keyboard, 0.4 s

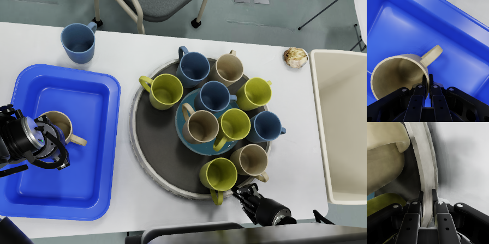R 373 839 -16, -31 86 40, 34 49 -80, 14. L -119 781 106, 9 99 10, 47 5 -88, 6. Camera 874, 24 95 22, 97 -24 0

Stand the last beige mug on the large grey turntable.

R> x1 L> a1 r24 x6
